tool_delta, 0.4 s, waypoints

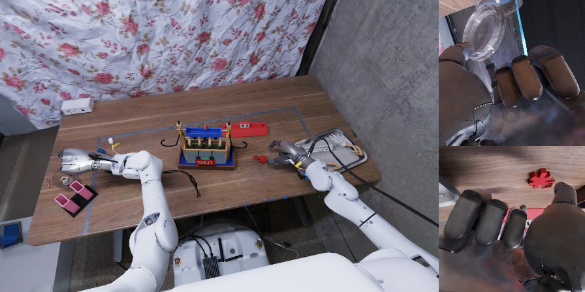R 227 824 511, -50 85 17, -33 0 -95, 57, tips -51 -123 239, -52 -191 244, -20 -140 138, -1 -142 133, 16 -150 128. L -579 730 442, -63 75 17, -71 -48 -50, 11, tips -80 151 210, -80 175 215, -43 153 124, -25 150 119, -9 162 112. Camera 878, 0 83 57, 100 0 0

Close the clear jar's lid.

R500500500500500500502t500500500i500501500m500500500r500500500 L500505500508500495489t500500500i500500500
